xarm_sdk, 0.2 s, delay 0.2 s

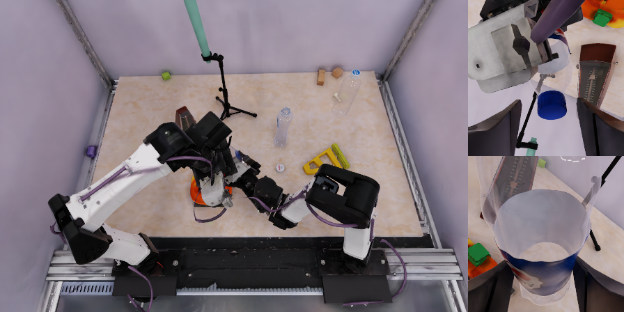R 290 43 132, 82 57 1, 52 -74 42, 58. L 241 84 258, 30 -26 -92, -22 92 -33, 58. Camera -170 12 966, 49 3 -87, 0 -100 -3
right.set_servo_cartesian([290.4, 43.0, 132.2, 88.7, -64.9, 126.1])
right.set_gripper_position(565)
left.set_servo_cartesian([241.0, 84.3, 258.0, -160.0, 12.3, -161.9])
left.set_gripper_position(562)

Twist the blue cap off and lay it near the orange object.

right.set_gripper_position(170)
left.set_servo_cartesian([243.9, 86.7, 260.2, -159.8, 12.7, -161.3])
left.set_gripper_position(11)
